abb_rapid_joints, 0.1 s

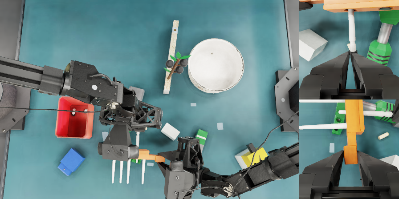R joints 38 20 25 -72 39 95, -174 -24 67, 25 71 -66, 96 -12 24, 18. L joints -6 14 17 -14 48 98, -84 37 76, -21 -19 -96, 8 97 -22, 0. Camera -158 7 791, 20 0 -98, 1 -100 0
T_ROB_R: MoveAbsJ [37.7,19.7,24.6,-72.1,39.0,94.6], vmax, fine, tool0;
T_ROB_R: g_MoveTo 17.8;
T_ROB_L: MoveAbsJ [-5.9,13.6,16.8,-14.3,47.6,98.1], vmax, fine, tool0;
T_ROB_L: g_MoveTo 0.0;

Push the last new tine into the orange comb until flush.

T_ROB_R: MoveAbsJ [37.4,19.9,24.4,-72.0,39.6,94.7], vmax, fine, tool0;
T_ROB_R: g_MoveTo 4.1;
T_ROB_L: MoveAbsJ [-9.7,14.5,16.1,-14.2,47.3,96.2], vmax, fine, tool0;
